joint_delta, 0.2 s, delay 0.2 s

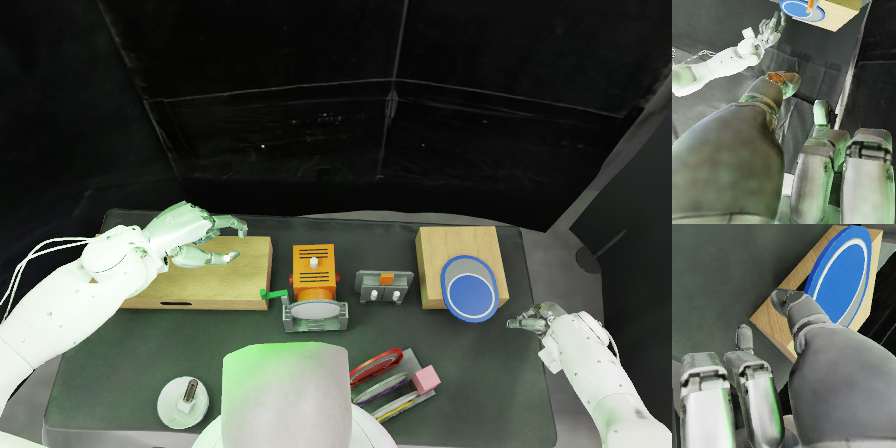R joints 120 -78 -62 79 -34 8 -17, 411 -489 79, 5 55 -83, -42 77 48, 34, tips -49 -73 199, -47 -117 199, -26 -78 97, -6 -80 91, 13 -86 80. L joints 124 -73 -34 107 -67 -7 21, 450 142 382, 9 -72 -69, 88 -27 39, 26, tips -45 79 194, -44 113 194, -25 78 97, -4 81 92, 15 85 82. Camera 48 -43 1220, 48 0 -88, 4 -100 2

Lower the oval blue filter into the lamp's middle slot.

R463533473500685556532501 L500500500500500500500502t500500500i500499500m500500500
